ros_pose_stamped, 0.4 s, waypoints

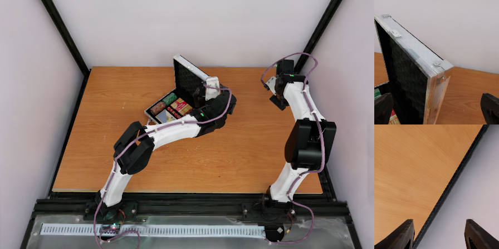R 423 -410 163, 34 -43 -84, 49 -68 55, 46. L 430 -81 229, 97 7 -22, 11 -98 14, 83. Camera -178 1 952, 52 1 -85, 0 -100 -1
right_pose: {position: {x: 0.4231, y: -0.4100, z: 0.1626}, orientation: {x: 0.910, y: 0.299, z: 0.101, w: 0.268}}
right_gripper: {position: 0.0463}
left_pose: {position: {x: 0.4304, y: -0.0810, z: 0.2289}, orientation: {x: 0.776, y: 0.087, z: 0.624, w: 0.023}}
left_gripper: {position: 0.0834}

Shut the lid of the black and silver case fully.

right_pose: {position: {x: 0.4259, y: -0.4098, z: 0.1599}, orientation: {x: 0.920, y: 0.295, z: 0.108, w: 0.235}}
left_pose: {position: {x: 0.4246, y: -0.0828, z: 0.2267}, orientation: {x: 0.774, y: 0.092, z: 0.627, w: 0.014}}
left_gripper: {position: 0.0839}
